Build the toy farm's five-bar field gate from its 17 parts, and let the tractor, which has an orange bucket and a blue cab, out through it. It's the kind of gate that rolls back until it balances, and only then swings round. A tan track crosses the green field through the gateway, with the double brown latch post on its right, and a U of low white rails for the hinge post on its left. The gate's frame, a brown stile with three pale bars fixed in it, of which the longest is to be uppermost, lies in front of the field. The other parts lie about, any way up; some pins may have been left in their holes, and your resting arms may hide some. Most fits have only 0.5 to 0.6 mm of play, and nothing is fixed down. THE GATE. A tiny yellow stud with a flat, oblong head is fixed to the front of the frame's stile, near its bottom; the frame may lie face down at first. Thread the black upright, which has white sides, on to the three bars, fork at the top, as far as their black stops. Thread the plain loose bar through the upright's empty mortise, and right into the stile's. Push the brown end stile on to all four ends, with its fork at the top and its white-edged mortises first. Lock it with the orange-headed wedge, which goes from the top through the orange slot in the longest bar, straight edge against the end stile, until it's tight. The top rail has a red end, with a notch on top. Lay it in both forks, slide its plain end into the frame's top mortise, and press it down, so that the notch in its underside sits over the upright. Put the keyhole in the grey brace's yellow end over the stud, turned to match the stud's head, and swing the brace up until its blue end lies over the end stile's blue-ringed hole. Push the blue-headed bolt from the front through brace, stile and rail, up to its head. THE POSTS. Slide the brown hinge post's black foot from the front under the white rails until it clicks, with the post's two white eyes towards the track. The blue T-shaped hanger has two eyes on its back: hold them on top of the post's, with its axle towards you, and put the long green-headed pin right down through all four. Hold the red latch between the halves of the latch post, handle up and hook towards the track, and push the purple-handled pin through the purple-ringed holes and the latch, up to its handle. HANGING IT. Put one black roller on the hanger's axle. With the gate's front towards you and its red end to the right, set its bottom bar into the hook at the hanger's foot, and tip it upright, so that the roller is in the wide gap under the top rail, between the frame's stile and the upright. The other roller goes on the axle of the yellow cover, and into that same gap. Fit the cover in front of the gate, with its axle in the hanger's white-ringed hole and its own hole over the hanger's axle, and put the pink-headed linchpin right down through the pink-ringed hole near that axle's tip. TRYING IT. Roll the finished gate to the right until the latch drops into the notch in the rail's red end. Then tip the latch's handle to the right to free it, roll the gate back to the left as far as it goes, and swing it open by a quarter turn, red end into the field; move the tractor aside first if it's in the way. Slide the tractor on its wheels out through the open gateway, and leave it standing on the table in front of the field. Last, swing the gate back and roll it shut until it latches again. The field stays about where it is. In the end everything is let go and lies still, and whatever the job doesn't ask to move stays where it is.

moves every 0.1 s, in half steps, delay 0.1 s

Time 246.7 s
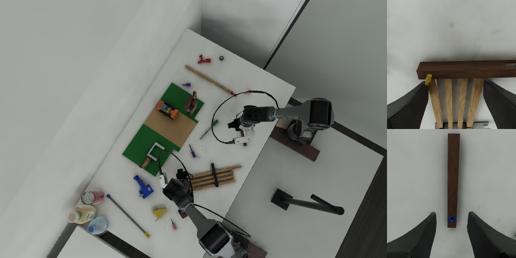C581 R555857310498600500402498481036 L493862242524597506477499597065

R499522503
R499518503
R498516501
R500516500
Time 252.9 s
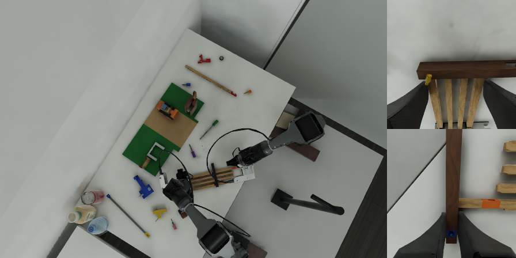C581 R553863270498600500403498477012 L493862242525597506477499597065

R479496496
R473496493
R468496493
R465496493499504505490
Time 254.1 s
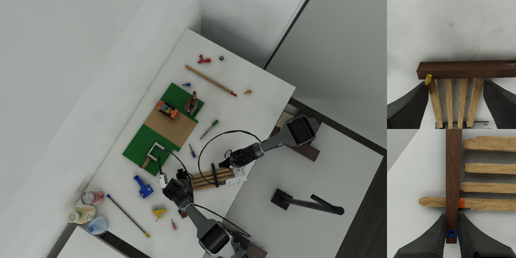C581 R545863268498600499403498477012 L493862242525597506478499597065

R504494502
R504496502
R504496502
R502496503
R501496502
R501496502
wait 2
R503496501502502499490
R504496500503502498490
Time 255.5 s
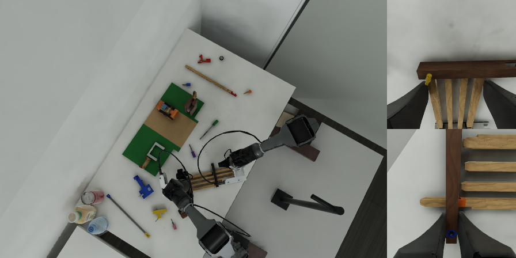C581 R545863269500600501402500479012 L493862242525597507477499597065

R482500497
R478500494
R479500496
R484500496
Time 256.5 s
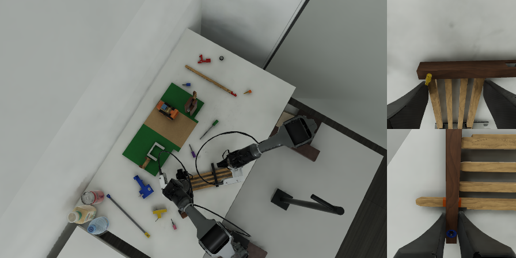C581 R543862269502600502402502478012 L493862242525597507476499597065

R491500496
R491498496
R492500495
R494500497
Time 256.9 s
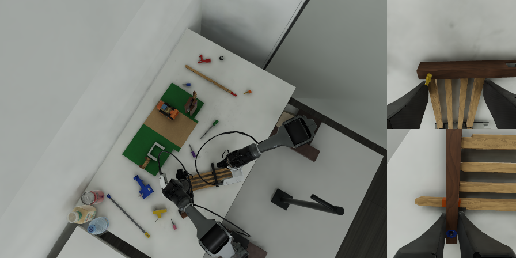C581 R543863269502600502403502477012 L493862242525597507476499597065

R494498497
R494498497
R494500497
R494500497
R494498497
R495498499
R496498498
R496498498
R496498498
R496498498
R496498498
R496498498
R496500498
R496500498
R496498498
hold
R498500501
R501502502
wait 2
R504500502500500500514
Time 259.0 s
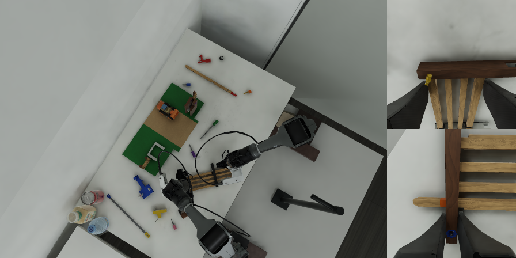C581 R542863268500600502403501478011 L493862242525597507476499597065

R505500504500500500512
R508500505501498497509
R521502508504492491500
R521502508504492491500
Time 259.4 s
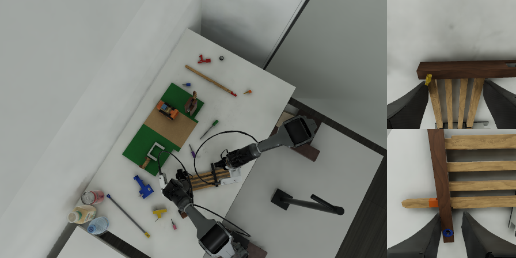C581 R540863268496600500402496481023 L493862242525597507476499597065

R521502508504494491500
R518494508504496491500
R517488506504498491500
R515478505503500494500
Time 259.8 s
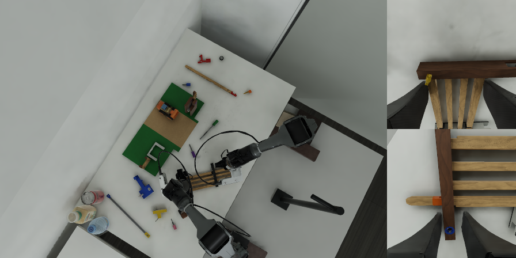C581 R541862268497600500402497479023 L493862242524597507476499597065

R508472502
R505480501
R506490503
R506498503
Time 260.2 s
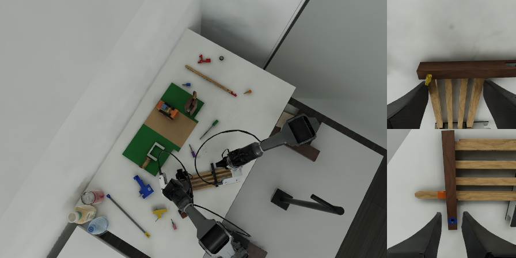C581 R541858268498600500402498478023 L493862242525597507476499597065

R506502503
R506502503
R505502501
R505502501
hold
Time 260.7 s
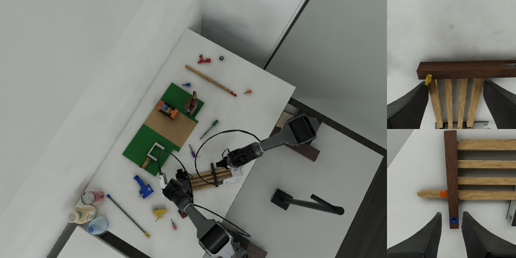C581 R542857268499600501402499478023 L493862242525597507476499597065

hold
hold
hold
R509500481496500509478
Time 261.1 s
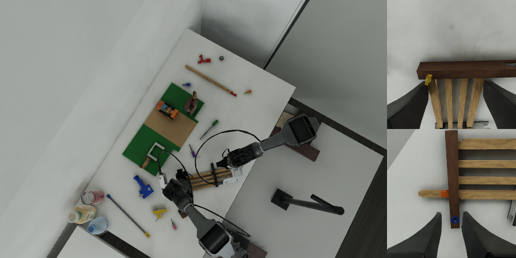C581 R542857268499600501402499479023 L493862242525597507476499597065

R518496459495498519478
R526496450493498527492
R522498447491496528500
R519500457492498526500
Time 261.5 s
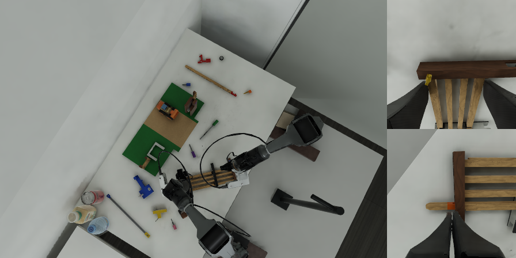C581 R546857264492600500403492479000 L493862242525597507476499597065

R509500472494498517500
R505502476495498515500
R503502477495498515500
R505504476493498516500
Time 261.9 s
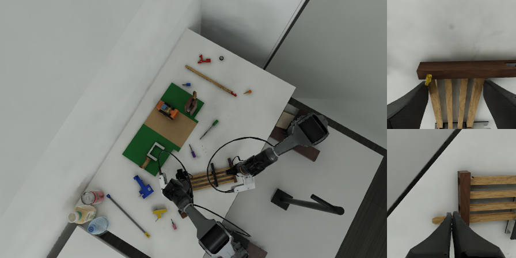C581 R549857260484599498404484478000 L493862242525597507476499597065

R505504476493498516500
R501502478495498515500
R501502478494498513500
R500502477494496513500
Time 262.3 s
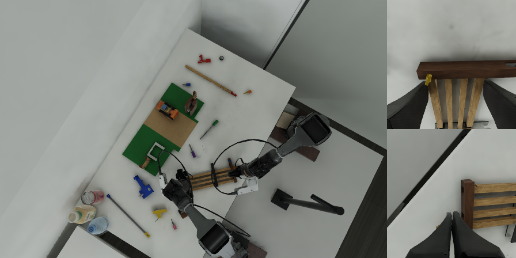C581 R550858257479598497405479479000 L493862242525597507476499597065

R499502479494496513500
R497500483494496510500
R495498487495496508500
R494498490494496506500
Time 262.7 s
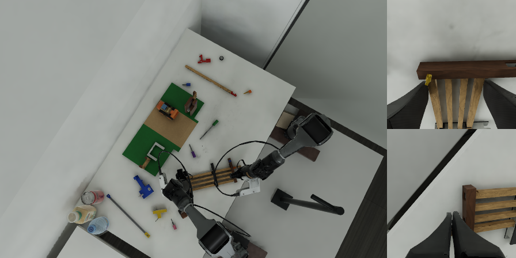C581 R551859256476597497405476479000 L493862242525597507476499597065

R494498490494496506500
R494498490494496506500
R495498491496498505500
R496500493
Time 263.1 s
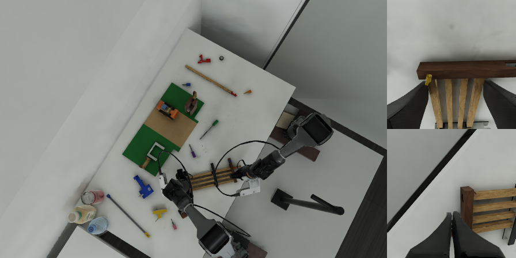C581 R551858255475597495406474479000 L493862242525597507476499597065

R498500497
hold
hold
hold
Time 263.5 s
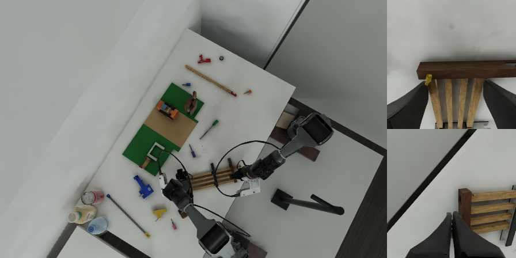C581 R550858255473596494406473478000 L493862242525597507476499597065

R500510500
R500518500503500501500
R496522500
R492524502
R490522503
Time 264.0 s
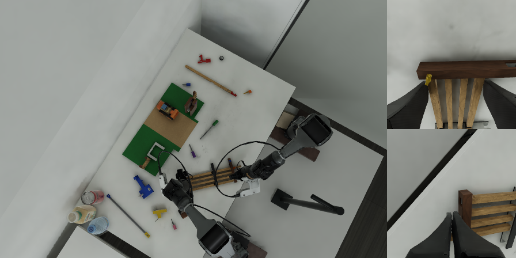C581 R550860254472596494407472477000 L493862242524597507476499597065

R493516504
R493512504
R491508505502502496500
R486506504
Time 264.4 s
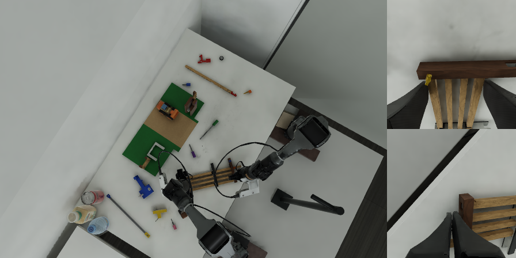C581 R550862254473596494407472477000 L493862242524597507476499597065

R482504501
R487502501
R490502503
R493500504
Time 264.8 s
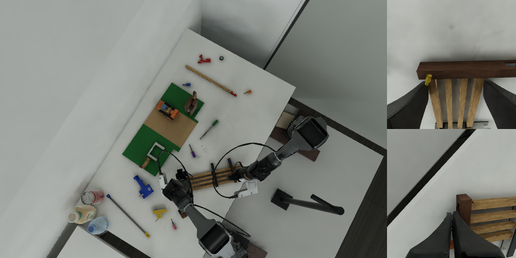C581 R548863254473596495407473476000 L493862242524597507476499597065

R493500504
R493500504
R493500504
R495500503
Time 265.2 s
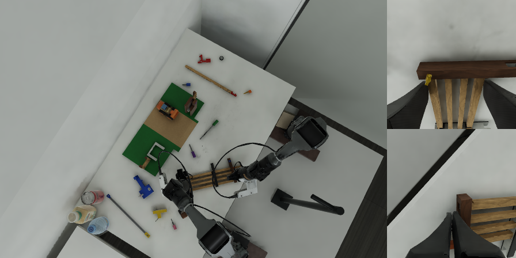C581 R548863254474596495407473476000 L493862242524597507476499597065

R494500501
R496500500
hold
hold
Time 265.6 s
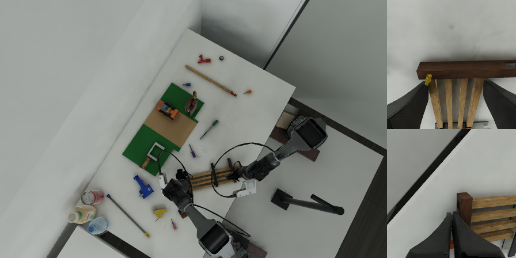C581 R548863254474597496406474477000 L493862242524597507476499597065

hold
R509494499499500503500
R518490499
R522488498498500504500
R526480501498498501500
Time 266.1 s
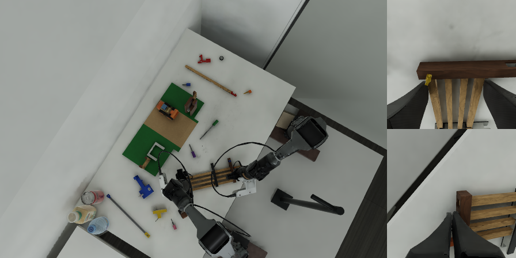C581 R548862255473596496406473479000 L493862242524597507476499597065

R529474502
R524480502
R523492503
R520502502504496495500
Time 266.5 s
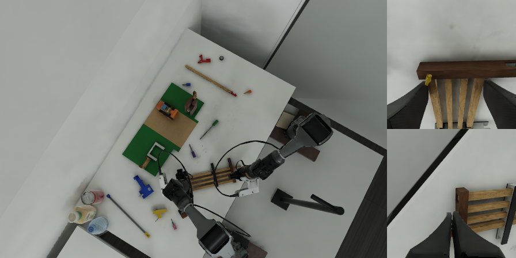C581 R549858255471596494407471479000 L493862242524597507476499597065

R518504503502496496500
R517504502
R513504502
R510502501
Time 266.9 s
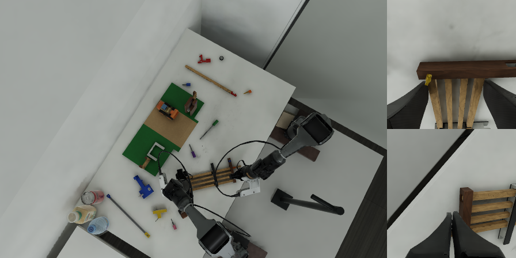C581 R550858255472596494407472478000 L493862242524597507476499597065

R505502501
hold
hold
hold
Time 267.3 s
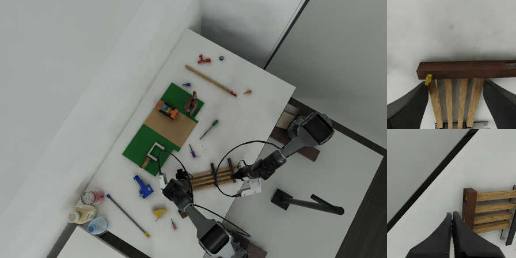C581 R551858255473596494407472477000 L493862242524597507476499597065

hold
R491506501501502502500
R482512501501506502500
R484512500
R480516498
R477514493
R477512493
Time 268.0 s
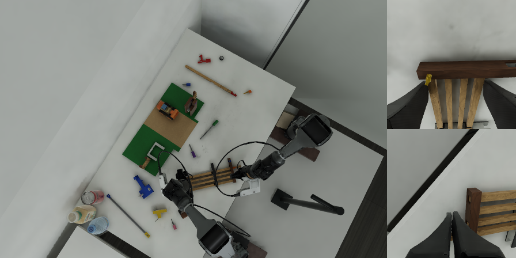C581 R551860255474597496406474478000 L493862242524597507476499597065

R474508492
R473506493499500505500
R471504494499500503500
R472502496
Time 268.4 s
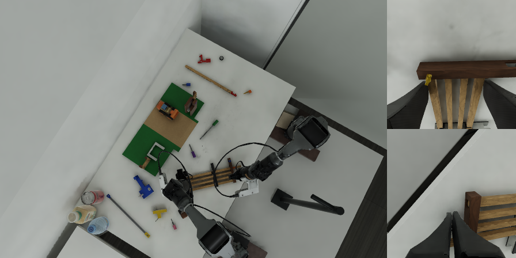C581 R550862255474597496406474478000 L493862242524597507476499597065

R472500496
R475500496
R480500498
R485500497
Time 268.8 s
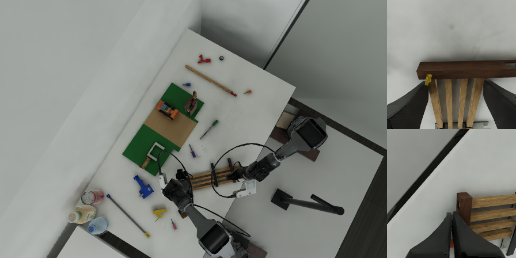C581 R547863254474596496406474477000 L493862242524597507476499597065

R485498497
R485498497
R486498496
R485498497
R487496498
R487496498
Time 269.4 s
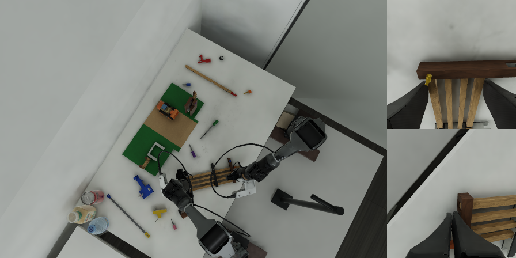C581 R547863254475597497406475478000 L493862242524597507476499597065

R487496498
R489496497
R489496497
R489496497
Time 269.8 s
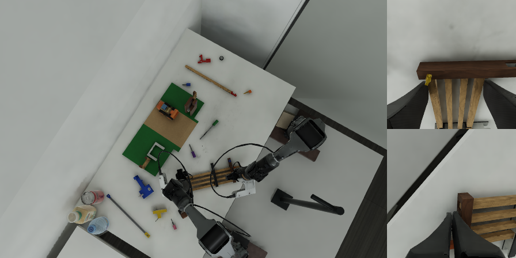C581 R547863254475597497406475478000 L493862242524597507476499597065

R491496496
R491496496
R491496496
R491496496
R491496496
R491496496
R501492495
R510490494496500505500
R517488493496498505500
R523476496
R530464499500494500500
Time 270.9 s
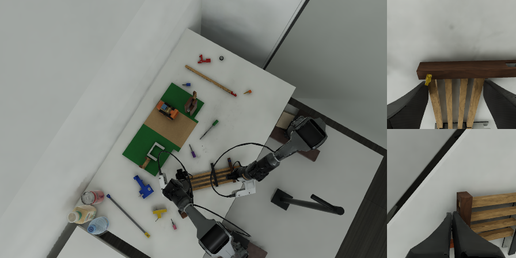C581 R547862255474596496406474480000 L493862242524597507476499597065

R528474500
R526486501
R529500502504496495500
R529502502503498494500
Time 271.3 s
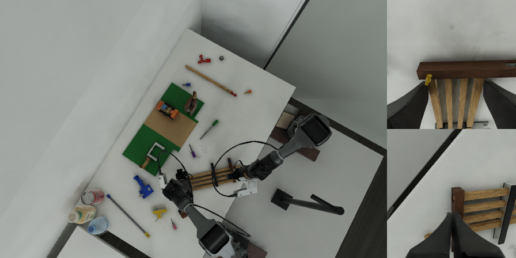C581 R547858254471596495407471479000 L493862242524597507476499597065

R527504503503498494500
R527504503504498495500
R524506505504498495500
R516506504
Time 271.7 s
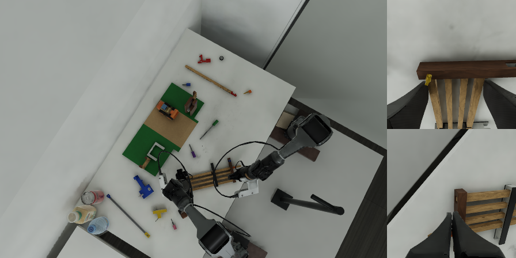C581 R549857254472596495407471478000 L493862242524597507476499597065

R509504504
R505502504
R504502502
hold
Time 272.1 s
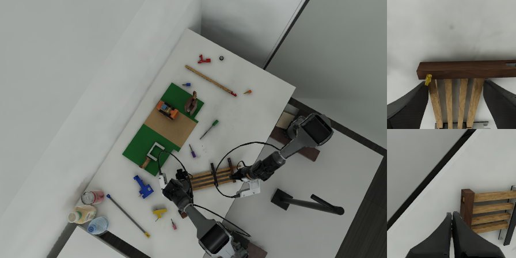C581 R550858255473596496406473477000 L493862242524597507476499597065

hold
hold
hold
R506482506500500500536
R512464512500500500536
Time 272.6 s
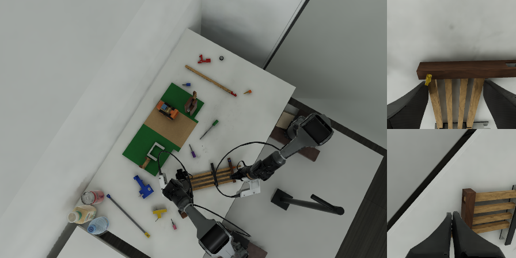C581 R551858255473596496406473478000 L493862242524597507476499597065

R520456534504498500525
R525456555509496499505
R526466559510496501500
R523476570513496499500
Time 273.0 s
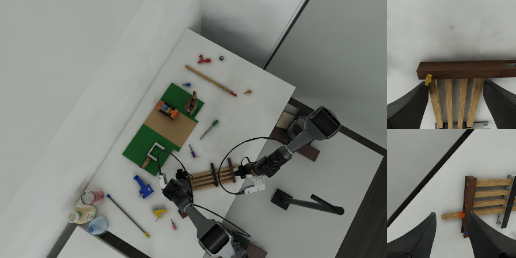C581 R554850259473596497407473477036 L493862242524597507476499597065

R522482580518496499500
R519486588521494499500
R517490592524494497500
R515494596526492496500
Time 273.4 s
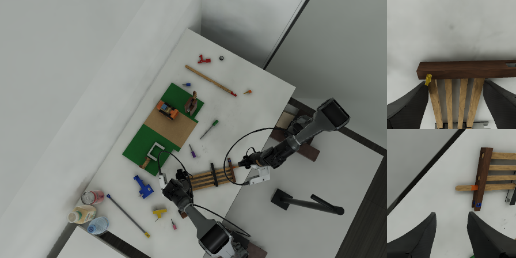C581 R558846271472596503407474474036 L493862242524597507476499597065

R513496597527492495500
R512498600530492492500
R512498600532492491500
R515498600533492490500
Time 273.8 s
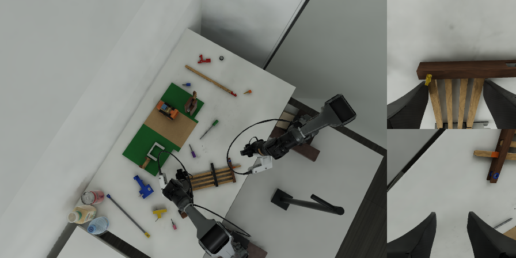C581 R560844285473595513408478468036 L493862242524597507476499597065

R518498601532492488500
R520498602533494485500
R521498603534494482500
R524498604534494480500
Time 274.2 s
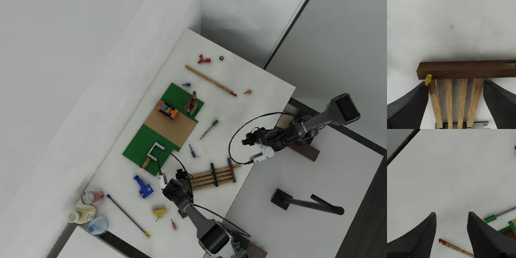C581 R562842299475594525408485463036 L493862242524597507476499597065

R527498605533494478500
R530496603534494475500
R530496603533496474500
R530498606534496471500
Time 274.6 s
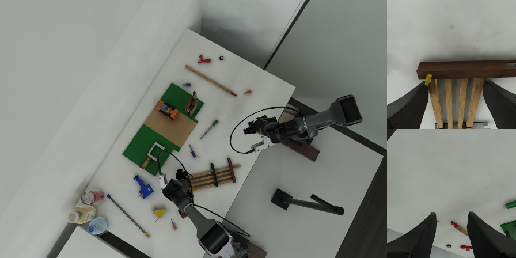C581 R565841313481591537408497461036 L493862242524597507476499597065

R530498606531496470500
R521506606528496469500
R514516606526496469500
R505520599524496470500
